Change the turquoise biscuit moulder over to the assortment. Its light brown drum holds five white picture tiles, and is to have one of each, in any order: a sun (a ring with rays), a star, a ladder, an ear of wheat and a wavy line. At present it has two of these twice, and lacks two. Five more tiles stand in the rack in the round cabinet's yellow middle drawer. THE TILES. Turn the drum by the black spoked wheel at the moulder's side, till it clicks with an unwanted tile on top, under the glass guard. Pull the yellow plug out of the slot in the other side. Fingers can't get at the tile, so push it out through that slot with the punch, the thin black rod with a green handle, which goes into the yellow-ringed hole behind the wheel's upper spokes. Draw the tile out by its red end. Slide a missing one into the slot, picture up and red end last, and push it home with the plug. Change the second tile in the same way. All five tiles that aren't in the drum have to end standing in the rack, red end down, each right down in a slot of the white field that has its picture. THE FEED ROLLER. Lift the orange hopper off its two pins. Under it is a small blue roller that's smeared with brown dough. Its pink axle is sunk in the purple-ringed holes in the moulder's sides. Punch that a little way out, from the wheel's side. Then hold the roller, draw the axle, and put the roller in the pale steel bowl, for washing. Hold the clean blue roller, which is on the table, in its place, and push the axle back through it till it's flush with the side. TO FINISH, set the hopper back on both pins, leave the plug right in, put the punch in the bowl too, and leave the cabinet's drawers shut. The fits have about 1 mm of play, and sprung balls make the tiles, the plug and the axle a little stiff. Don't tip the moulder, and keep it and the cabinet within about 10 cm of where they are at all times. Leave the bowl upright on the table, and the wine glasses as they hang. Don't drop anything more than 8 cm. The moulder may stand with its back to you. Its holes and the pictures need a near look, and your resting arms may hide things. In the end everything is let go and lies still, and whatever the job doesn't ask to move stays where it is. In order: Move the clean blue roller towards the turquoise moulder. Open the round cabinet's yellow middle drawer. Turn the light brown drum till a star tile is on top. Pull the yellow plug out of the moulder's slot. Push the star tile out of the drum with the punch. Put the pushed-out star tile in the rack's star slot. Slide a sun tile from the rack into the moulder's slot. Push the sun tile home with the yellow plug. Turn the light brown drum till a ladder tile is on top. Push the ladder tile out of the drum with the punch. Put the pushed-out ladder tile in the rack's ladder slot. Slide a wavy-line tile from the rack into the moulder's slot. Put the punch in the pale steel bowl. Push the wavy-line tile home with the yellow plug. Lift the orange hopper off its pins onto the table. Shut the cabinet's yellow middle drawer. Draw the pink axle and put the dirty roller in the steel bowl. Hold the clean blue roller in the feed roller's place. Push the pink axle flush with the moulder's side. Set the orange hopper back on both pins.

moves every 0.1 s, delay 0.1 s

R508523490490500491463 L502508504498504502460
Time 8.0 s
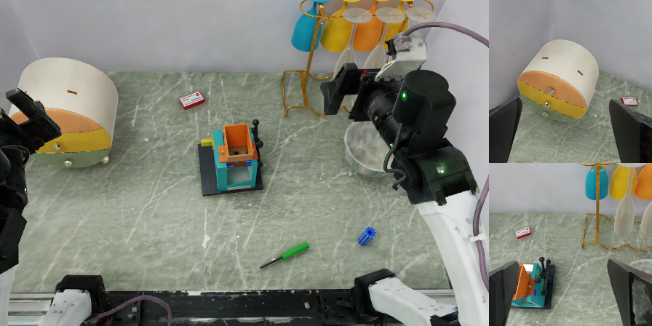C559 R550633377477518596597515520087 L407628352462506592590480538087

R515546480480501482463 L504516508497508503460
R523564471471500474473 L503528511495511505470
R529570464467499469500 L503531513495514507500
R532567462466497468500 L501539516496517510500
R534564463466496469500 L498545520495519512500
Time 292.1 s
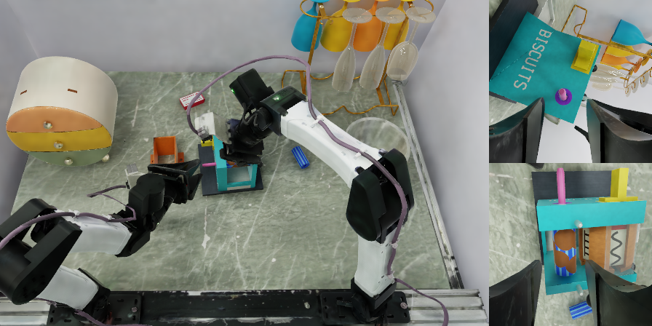C559 R499701377451586509489483598042 L475709375530531590494406534041

L500502497
L500502498
L500503498
L500503498
L500503498
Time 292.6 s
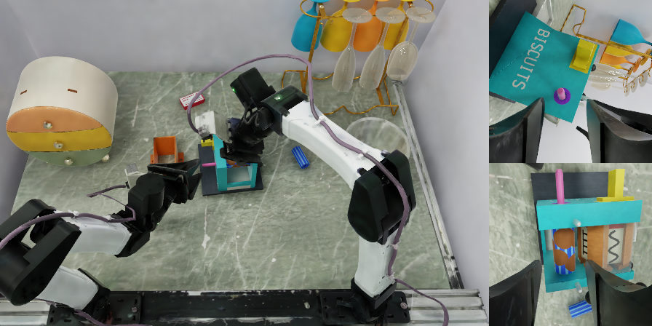C559 R499700377450586510490483598042 L475708375530530590494406534041

L500502498
L501502499
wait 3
R498507500498498499500 L504501502
R496513501496497498500 L507501505501501499500
R495520503495497498500 L511503508
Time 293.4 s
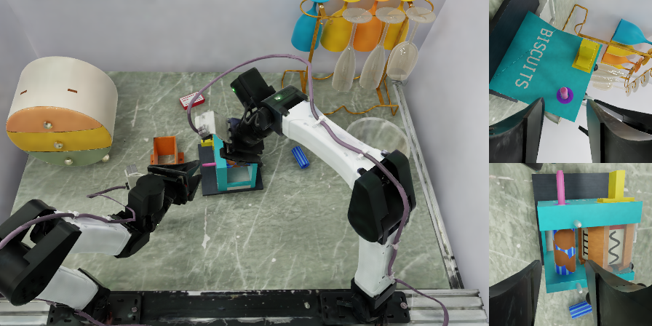C559 R498700377450586509489483598042 L475709375531531590495406534041

R494526505495497497500 L514504512
R495528507496497497500 L513500514
R495526508498497498500 L513494517503501498500
R497523508 L509488516504500497500
R497524507 L506489513504500498500
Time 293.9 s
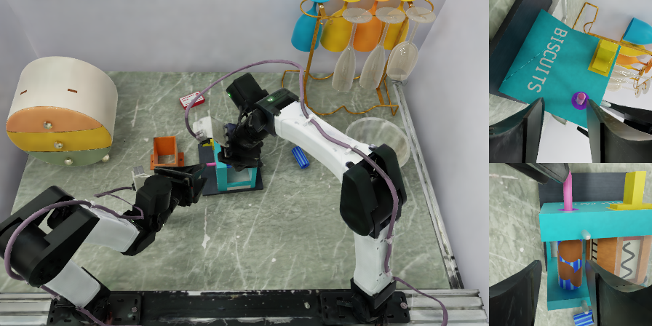C559 R497706377451587504488489599042 L478714376532534589497407536041

R498522505 L504490511503499498500
R499519504 L503491510503499498500
R499514504 L503492510
R499513504 L503492510
R500513503 L502493509
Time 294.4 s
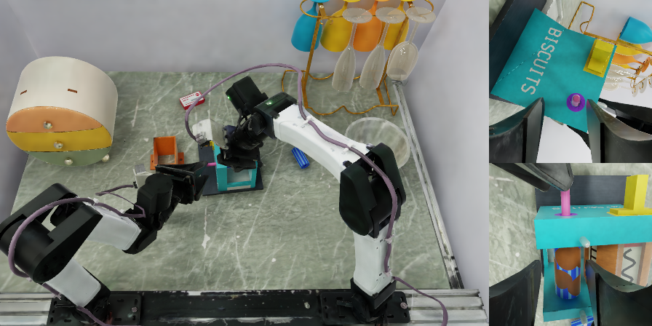C559 R497709378450587504487488598042 L479713377532532589496406535041

R500513502 L501494506
R500513502 L500498503
R501510501
R501505501
hold
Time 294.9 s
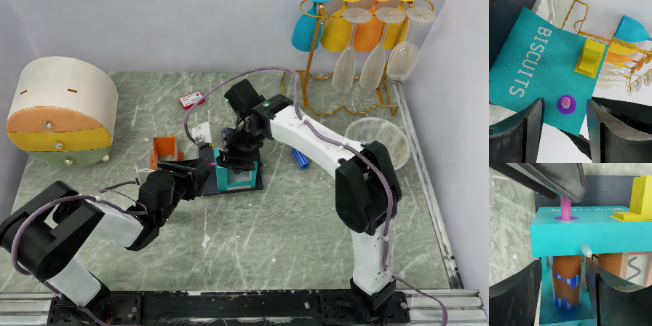C559 R496712378452587503485489598042 L480711379532530590494406533041

R500498501
R500498501
R501498501
R501498501
R500498501
R500498501
R500498500
R500498500
R500498500
R500498500
R500498500
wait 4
R500498500500501500460 L500500499500500501460
R500498500500501500460 L500500499500500501460
R500498500500501500471 L500500499500500501472
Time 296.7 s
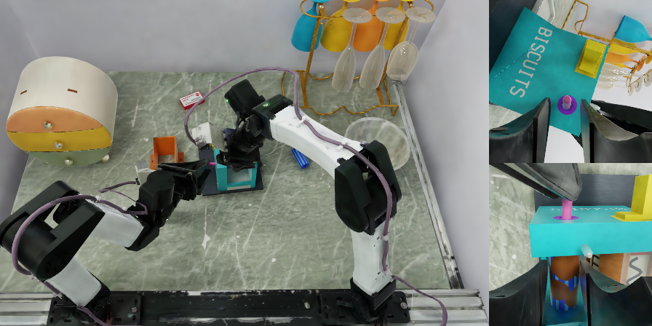C559 R497713379452587503485488598029 L480711379532530590494406533018

R500499498499500500473 L499501499499500501494
R500499498499500500473 L499501499499500501493
R500499498499500500473 L499501499500500501493
R500499499
hold
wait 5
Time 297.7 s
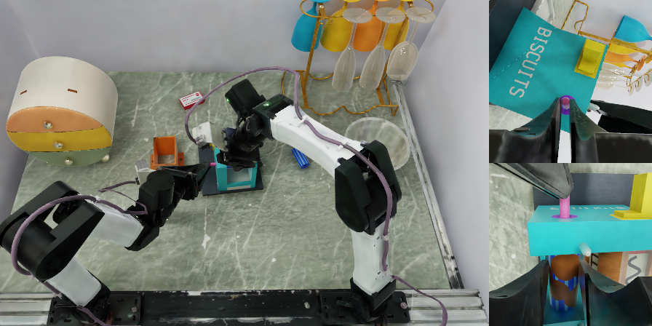C559 R497712379452588503485489598028 L480711379532530590495406533007

hold
L497502500
L495503501499498501493
L492503500
L490504500
L488504499
L485504499
L485504498
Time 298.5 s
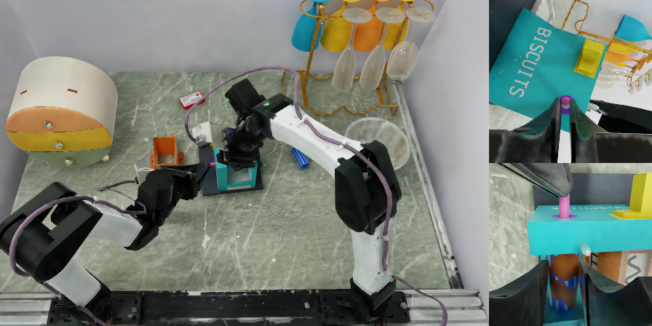C559 R497712379452588503485489598028 L480711379533530590495406533007

L483504498
L482504498
L483504498
L482504497
L482504497500497500493
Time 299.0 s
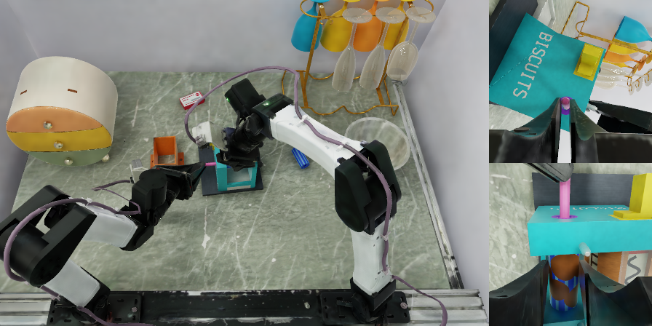C559 R497712379452587503485489598028 L477711378533530589496406534007

L483504497
L483504497
L483504498
L484504498
L485502497500499500493
